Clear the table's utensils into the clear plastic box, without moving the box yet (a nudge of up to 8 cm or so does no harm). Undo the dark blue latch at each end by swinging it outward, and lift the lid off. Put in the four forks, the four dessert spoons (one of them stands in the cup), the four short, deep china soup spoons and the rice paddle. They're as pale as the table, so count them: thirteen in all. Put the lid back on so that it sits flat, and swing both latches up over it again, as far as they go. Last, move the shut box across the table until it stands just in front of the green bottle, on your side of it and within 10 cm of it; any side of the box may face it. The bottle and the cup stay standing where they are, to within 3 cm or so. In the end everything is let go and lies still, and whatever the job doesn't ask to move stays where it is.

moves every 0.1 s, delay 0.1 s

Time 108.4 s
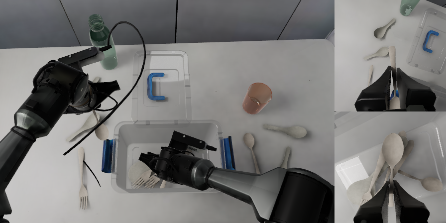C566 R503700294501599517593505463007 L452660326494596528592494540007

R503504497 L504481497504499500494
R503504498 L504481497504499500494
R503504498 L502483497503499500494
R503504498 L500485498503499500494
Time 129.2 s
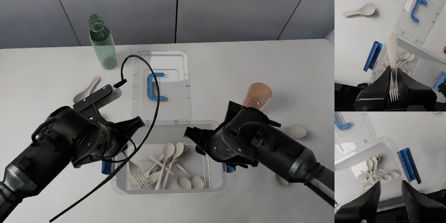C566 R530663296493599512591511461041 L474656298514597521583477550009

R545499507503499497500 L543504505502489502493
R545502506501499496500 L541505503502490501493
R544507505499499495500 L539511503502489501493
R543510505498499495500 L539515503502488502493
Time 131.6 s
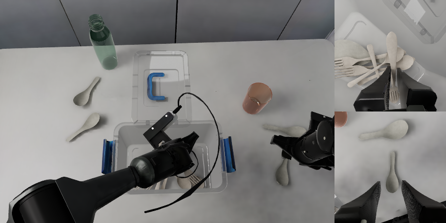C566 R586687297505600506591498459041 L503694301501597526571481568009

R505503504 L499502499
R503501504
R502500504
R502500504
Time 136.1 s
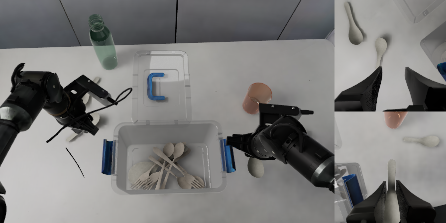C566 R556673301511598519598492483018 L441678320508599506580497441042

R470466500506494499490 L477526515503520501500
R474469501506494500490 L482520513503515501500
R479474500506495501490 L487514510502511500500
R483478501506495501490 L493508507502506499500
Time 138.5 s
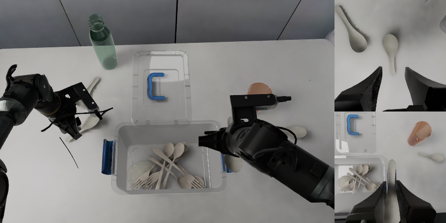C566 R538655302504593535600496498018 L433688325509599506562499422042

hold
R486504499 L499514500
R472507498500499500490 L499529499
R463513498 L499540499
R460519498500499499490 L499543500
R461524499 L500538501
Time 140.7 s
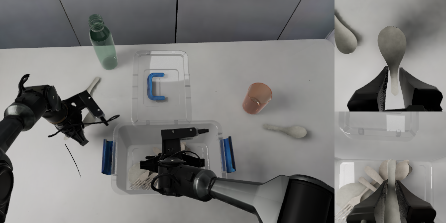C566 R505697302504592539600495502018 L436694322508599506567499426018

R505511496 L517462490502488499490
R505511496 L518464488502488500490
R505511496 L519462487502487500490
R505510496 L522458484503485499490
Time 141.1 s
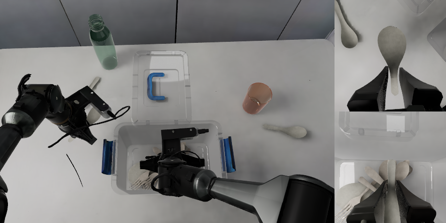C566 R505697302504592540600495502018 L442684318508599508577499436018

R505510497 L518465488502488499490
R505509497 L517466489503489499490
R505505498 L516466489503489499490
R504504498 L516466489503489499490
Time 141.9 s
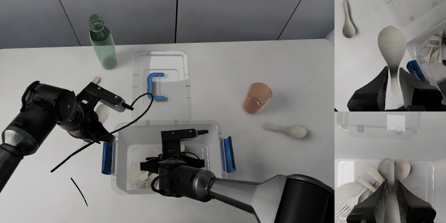C566 R505698301504592539600495502018 L453669311506599511590499455018

R503503498 L505481497503496499490
R502503498 L505481497504496499490
R502503498 L505481497504497499490
R503503499 L505482497504497499490
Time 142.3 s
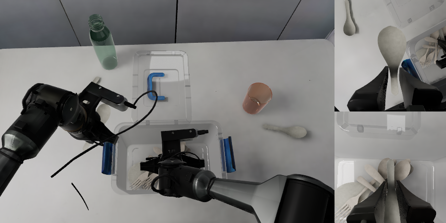C566 R505698301504592539600495503018 L454666309506599512591500460018

R503503499 L505482497504497499490
R503503499 L503484498503497499490
R503503498 L501486499503498500490
R503503498 L500487500
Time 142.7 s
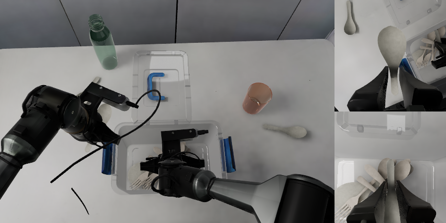C566 R505698301504592539600495503018 L456664308506599513593500462018

R502503498 L500488501
R503503499 L500488501
R503503499 L500488501
R503503499 L500491500
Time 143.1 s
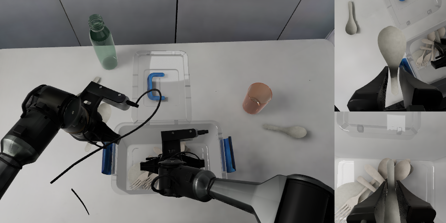C566 R505698301504592539600495503018 L456664308505599514593501463018

R502503498 L500494500
R502503498 L500498500
R503503498
R503503499
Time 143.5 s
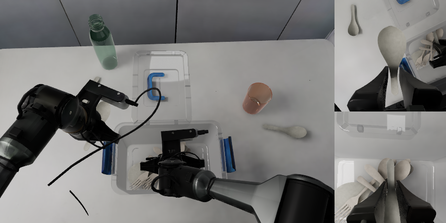C566 R505698301504592539600495503018 L456661308505599516593501463018

R503503499
R503503499
R502503498
R502503498499500499516
R503503498499500499516
R503503499499500499513
hold
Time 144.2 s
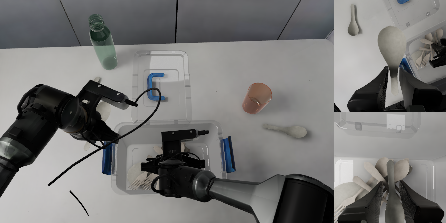C566 R506700301505592538600493503032 L456661308505599516593501463018

R497495501
R494491503502500503500
R494491503502500503500
R498477504500503503500
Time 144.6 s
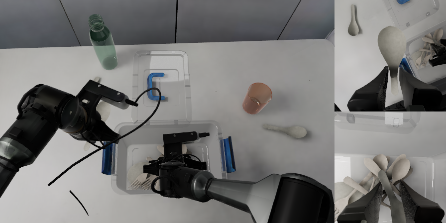C566 R507702300507593537600492502032 L456661308505599516593501463018

R501463505499505502500
R505454505498507501500
R507465505498506500500
R514468506496511500500
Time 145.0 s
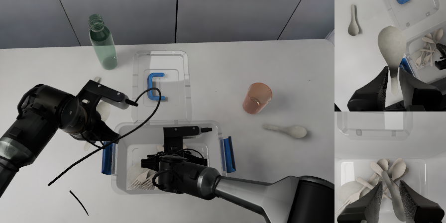C566 R506692301506593536600495498032 L456661308505599516593501463018

R519467508494516501500
R517471507495514501500
R519469508495516501509
R520466508494517501509
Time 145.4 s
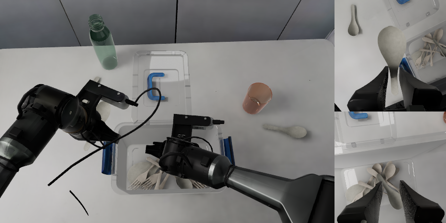C566 R511682303510595530598495483035 L456661308505599516593501463018

R517471507495515501505
R519470507497515506500 L512501492500496499490
R521469508498515511500 L524502484500493499490
R525467510499519514500 L534504479499489499490
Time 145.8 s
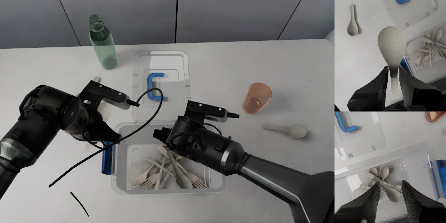C566 R516673305510597523594498467041 L458661307505599516593501464018

R529469511499521514500 L536506479499488499490
R532477510498522512500 L536508481499487499490
R535483509497523511500 L536510482499487500490
R537491508496524510500 L537512485499486500490
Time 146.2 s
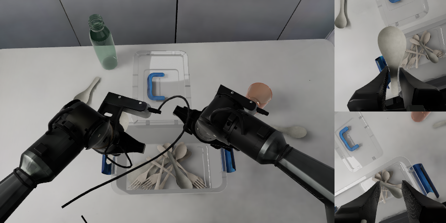C566 R525663309500598522584512447041 L470662300504599516597500476018

R537496507495524509500 L539512488499486500490
R538503507493524507500 L539515491500486500490
R539507508492524506500 L538519492500487499490
R539513507491523505500 L533526493500488499490
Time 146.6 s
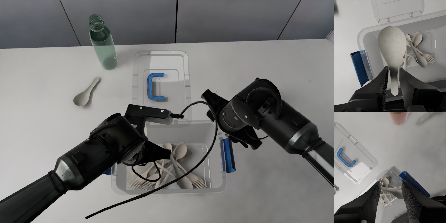C566 R537662312495598517566516426041 L482666295502599515600500490018

R539516506490522504500 L529532495500489499490
R539519505490522504500 L523537497500493500490
R539521505489522504500 L517541498500496500490
R539524505488521505500 L509545499
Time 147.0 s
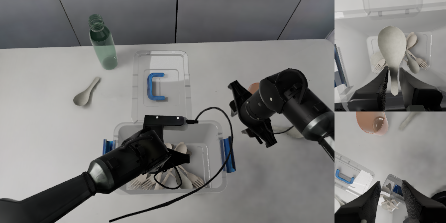C566 R549666315493599510545512411041 L492676293501599516600499501018

R538524506488521506500 L504547500
R538524505489520506500 L501548500
R537523505489519507500 L500548500
R537523505492519508500 L499540500
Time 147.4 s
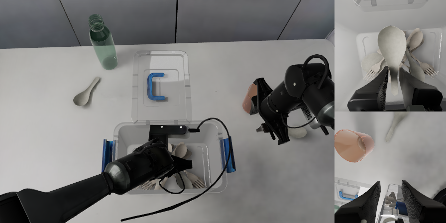C566 R562673317488599501521503402041 L494690292501599516600499502018

R537523505495520508500 L499532500
R537523506497520508500 L499519500
R534521508499519507500 L499511500
R525517506500514506500 L498507499
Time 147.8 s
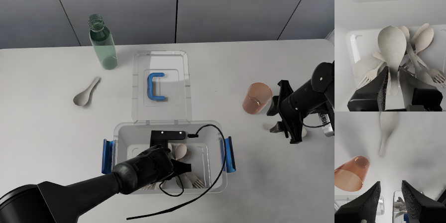C566 R574679319480598498499498400041 L494698293501599516600498502018

R520514505501511505500 L497505499
R517513504501510504500 L497505499
R516512503500509504500 L497505499
R515511503500508503500 L497505499
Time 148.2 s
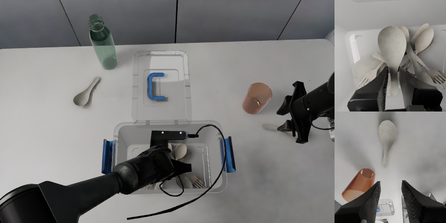C566 R580683321475597503485499401041 L494699293501599516600499502018

R512509502500507503500 L498503499
R509508501499505502500 L499502499
R507507500499504502500
R507507501500504502500
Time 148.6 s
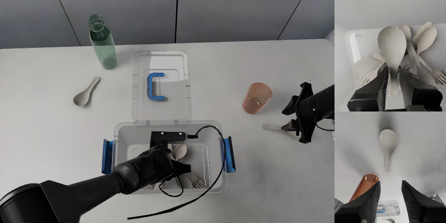C566 R584685322473596505479499402041 L494699293501599516600499502018

R508507501500505502500
R509508501500505502500
R507507500499504501500
R504506500
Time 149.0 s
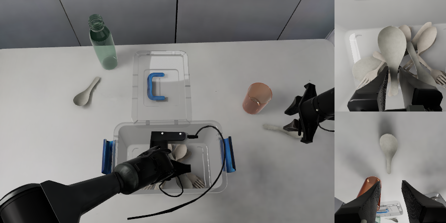C566 R586686322472596507474499403041 L494699293501599516600499502018

R501504499
R501504499
R501503499
R501503499
R501503499
R501502499
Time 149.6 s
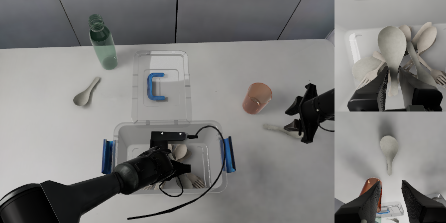C566 R587687322472596507474499404041 L494699293501599516600499502018

hold
hold
hold
hold
R499515502 L499500500500500501516
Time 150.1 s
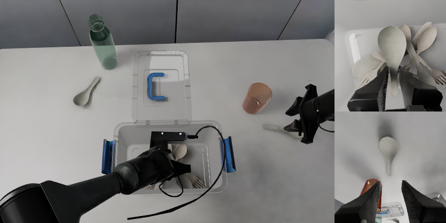C566 R587687322471596507473499404041 L494699292501599516600499502018

R498529504 L499500500500500501516
R497540505 L499500500500500501513
R497543505501498500500
R498538504 L500484501
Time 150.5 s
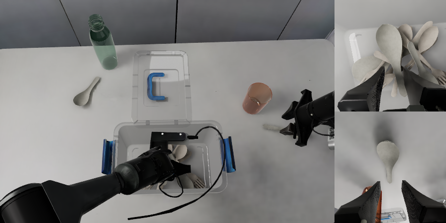C566 R587697322471596506471497404041 L494700292500599516600500502033

R498533503502497500500 L500470501
R498519503 L500456502
R498509502 L502448503
R498502502 L502446504
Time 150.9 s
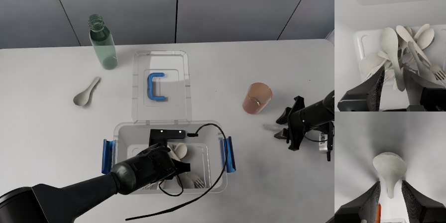C566 R587706323471595507472498404041 L493693292498599516600502502033

R498502500 L502458503
R498502500 L497460508501501497509
R498502500 L492458512501501497509
R499502500 L489453516502502497505
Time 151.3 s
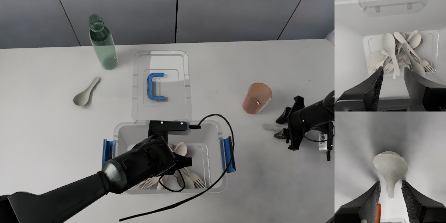C566 R587706323470595507472498404041 L492681293498599516600502500039

R499502500 L491460514502502498500
R499502500500499500460 L487466518502503498500
R499502500500500500460 L483470523502505498500
R500502500500500499473 L486475519502504497500
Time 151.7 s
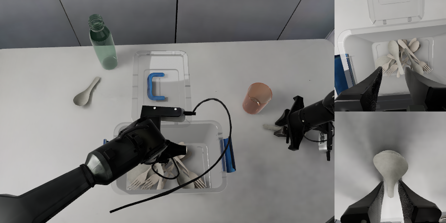C566 R586706323470595507473498404023 L488671299499598517600502498042

R500502500500500499482 L484479522503505497500
R500502500500500499482 L481482526503505497500
R498487499500499499482 L476484533504506498500
R496473497499498498490 L474485535504507498500
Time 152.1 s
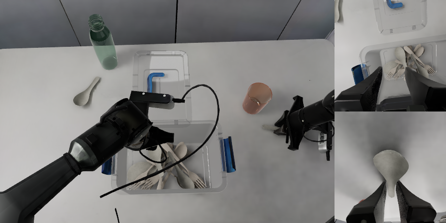C566 R586706323470595507473499404018 L481667306500598518600502493042

R490461495499496498490 L474487536504507498500
R487452495500493497490 L475488537505508497500
R481452495501490496490 L476492538505508497500
R478455493502487494490 L477495539505508497500
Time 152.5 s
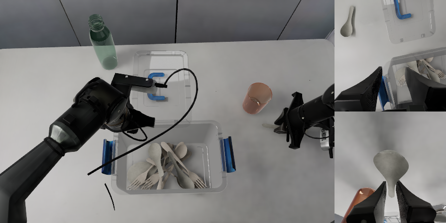C566 R583698322473596505478499402018 L471665316500598520599502487042

R475458491502486493490 L478497540505507497500
R474458490502486493490 L478499540506507496500
R474458490503486493490 L477501540506507496500
R474458490503486493490 L477503540506508497500
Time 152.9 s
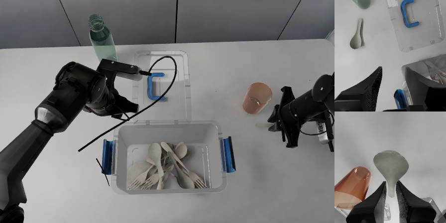C566 R574687319479598503495502400018 L462667327503598521598501480042

R475459490503485493490 L478506540506508497500
R475459490503486493490 L479507540507508497500
R475458489505486493490 L480509539507507497500
R474457489508486493490 L480511539507507497500
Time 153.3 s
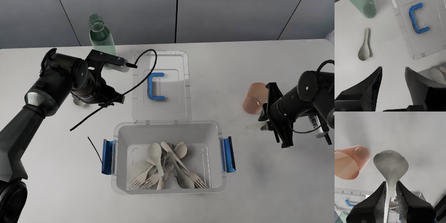C566 R565677317485599503513505401018 L454672337506597523596500472042

R475457489510486494490 L480512539507507497500
R475458489511486495490 L479512539507507497500
R479462491511488496490 L480511538507506497500
R484467492510491497490 L482509535506505497500
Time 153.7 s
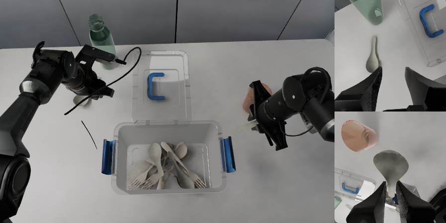C566 R555667314490599511530513406018 L447680347510596525594499465042

R490473495508494498490 L486504529506504498500
R497480497505497498490 L489502525506504498500
R501485498503500499490 L490499523506503498500
R503487499 L491498521506503498500
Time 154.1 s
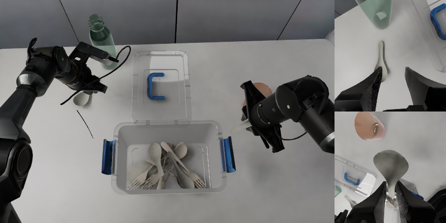C566 R551662312490598516538519409018 L442685354512596526592499460042

R504487499 L492496519505502498500
R504488499 L494495517505501499500
R504488499 L495495516505501499500
R503490499 L495494515505501499500
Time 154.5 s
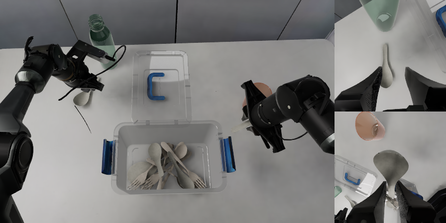C566 R551661312491598517538519409018 L440688357514595526591499458042

R502494500 L494494515505501498500
R501497500 L494494515505501498500
L495493514505500498500
L497491512505500499500
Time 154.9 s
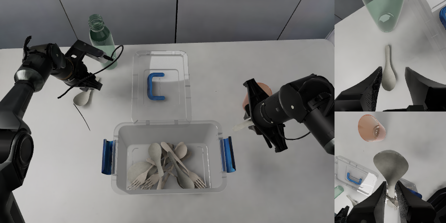C566 R552659312491598518537520409018 L438689359515595527590498456042

L499490510505500499500
L499489510505500499500
L499489510505500499500
L499489509504499499500
L499491508504499499500
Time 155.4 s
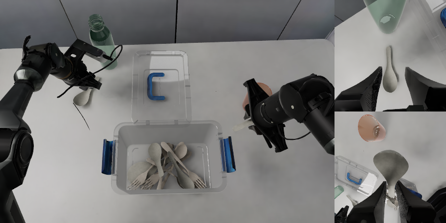C566 R552659312491598518537520409018 L438689360515595528590499456042

L499493505
L499495502
L500496501
L500497500
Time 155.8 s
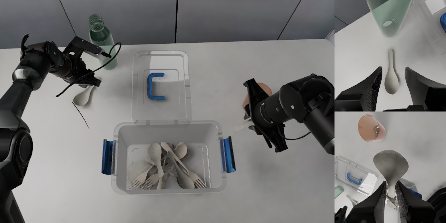C566 R552659312491598518537520409018 L438688362515594530590499457042

L500498500
hold
hold
hold
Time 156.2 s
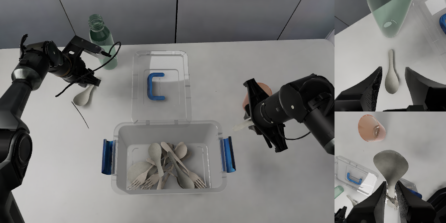C566 R552659312491598518537520409018 L438687362515594531590499457042

hold
R487501495501496499490 L499515500499502500500
R473502489502492497490 L498530501499503500500
R463504485502490496490 L497543501499504500500
R461507484502489496490 L497552499498504500500
R461511486502489497490 L498550498498503500500
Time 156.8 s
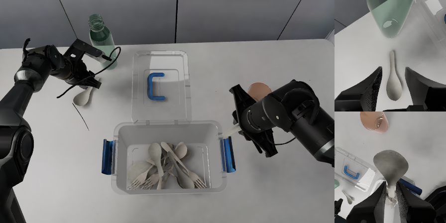C566 R544659308492598519545520413018 L437694363517593532589500454042

R460515487502489496490 L499543498
R460519489502489496490 L499529497
R461522489502489496490 L499517496
R462524491503489496490 L500510496
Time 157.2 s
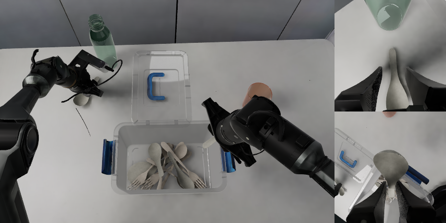C566 R531662304493598521557521421018 L437704364517593532588500452042

R463526492503488496490 L500508496
R464529493503488496490 L500508496497499500460
R464531494503488496490 L500508496497499500460
R465532495503489497490 L500507496498500500473
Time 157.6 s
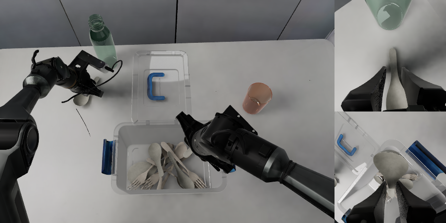C566 R518668301494597524568521430018 L437705364517593532588500452022

R466533496503489497490 L500506496498500501485
R466533496503489497490 L503492493498499501485
R466533496504488497490 L507478489498499501485
R465531497504488498490 L511468484499499502490
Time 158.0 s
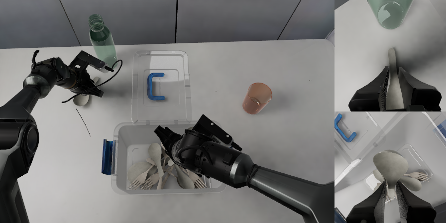C566 R508678300495596526577521439018 L437705363517594531589500453016

R464531497504488498490 L516458483
R472536498503491499490 L520457481502499502490
R479541498503493499490 L521459478502498503490
R489536499501497500490 L522462476501497503490
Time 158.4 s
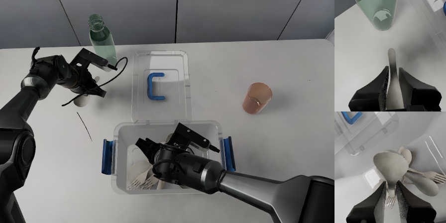C566 R498688299493595529584521450018 L441694357514594531589501455016

R496530499 L522463475501497503490
R501519498 L521463475501498503490
R502512498 L521463475501498504490
R503509498 L521463475501498504490
